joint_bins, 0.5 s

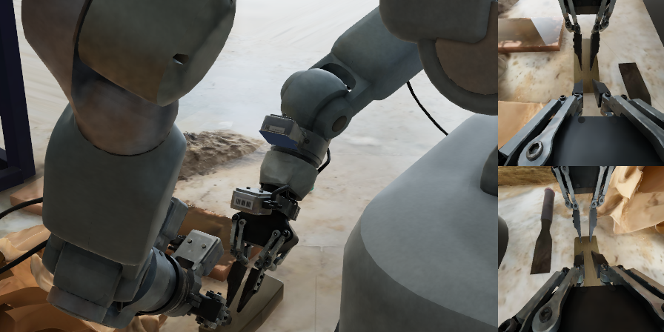R joints -47 68 -46 79 2 -14 -25, 200 165 43, -3 71 -70, 100 5 1, 17. L joints 59 -29 34 -79 -12 -22 30, 196 202 44, 3 -70 -71, -100 -5 0, 18. Camera -318 885 697, 51 -73 -46, -82 -57 0

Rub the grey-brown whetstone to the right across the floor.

126 123 127 120 128 141 129 42 128 127 128 125 129 132 127 44
